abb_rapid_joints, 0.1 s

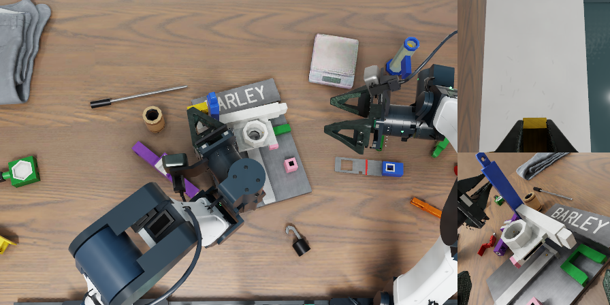R joints -12 111 67 -47 -77 -61, 360 -160 158, 21 95 -22, 83 -29 -48, 91. L joints -50 109 38 71 -82 -91, 349 100 184, 85 53 0, -1 2 100, 15. Camera 22 38 925, 33 0 -95, 0 -100 0
T_ROB_R: MoveAbsJ [-11.8,110.7,67.5,-46.9,-77.3,-60.6], vmax, fine, tool0;
T_ROB_R: g_MoveTo 90.7;
T_ROB_L: MoveAbsJ [-50.4,108.8,38.1,71.0,-81.6,-91.2], vmax, fine, tool0;
T_ROB_L: g_MoveTo 15.3;

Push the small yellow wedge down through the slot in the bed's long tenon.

T_ROB_R: g_MoveTo 90.9;
T_ROB_L: MoveAbsJ [-50.4,109.6,37.9,70.8,-81.3,-91.6], vmax, fine, tool0;
T_ROB_L: g_MoveTo 0.0;
